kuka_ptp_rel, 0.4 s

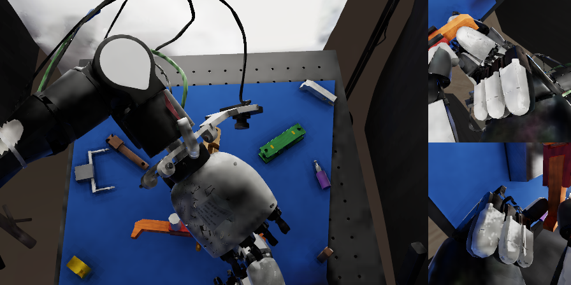R joints -33 -89 28 -56 -93 -151, 327 -33 92, 96 -30 2, 0 7 100, 11, tips 47 92 64, 49 54 69, 27 75 4, 40 74 -11, 54 71 -26. L joints 4 -85 85 117 -91 -2, 340 0 135, -21 23 -95, -81 -59 4, 11, tips 32 -93 68, 27 -57 71, 13 -73 13, 26 -76 -3, 41 -77 -15. Camera 174 17 684, 46 -1 -89, -2 -100 0

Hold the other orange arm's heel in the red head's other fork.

R: GRIP(0.0)
L: PTP_REL {A1 -0.27, A2 -0.14, A3 -0.26, A4 -0.07, A5 0.22, A6 -0.43}
L: GRIP(0.0)
